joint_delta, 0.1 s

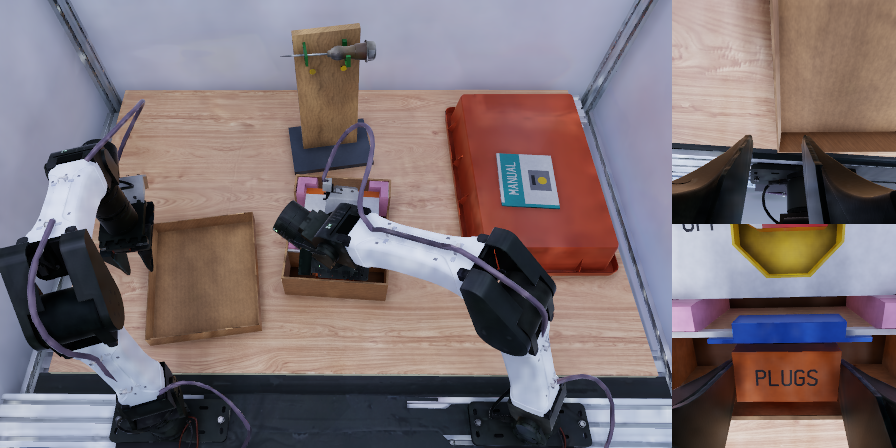R joints 58 114 90 -50 26 59, 265 27 70, 49 -3 -87, -8 -100 -1, 70. L joints 16 97 76 -69 1 8, 256 386 99, 0 -1 -100, 15 -99 1, 36. Camera -164 10 947, 51 2 -86, 1 -100 -1

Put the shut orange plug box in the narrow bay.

R500500500500500500465 L500500500500500500499
